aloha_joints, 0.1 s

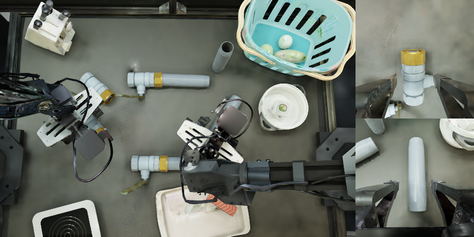R joints 2 26 11 -33 81 142, 98 -116 48, 53 -35 -77, -56 -83 -1, 49. L joints 25 -4 43 -11 49 82, 100 205 48, -13 -11 -98, -68 73 1, 52. Camera 15 -5 734, 15 -2 -99, 1 -100 2
[0.442, -0.066, 0.754, -0.198, 0.860, 1.437, 0.80, 0.042, 0.455, 0.189, -0.576, 1.417, 2.479, 0.76]

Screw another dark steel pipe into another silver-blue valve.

[0.435, -0.024, 0.768, -0.210, 0.803, 1.444, 0.80, 0.026, 0.471, 0.229, -0.590, 1.375, 2.471, 0.75]
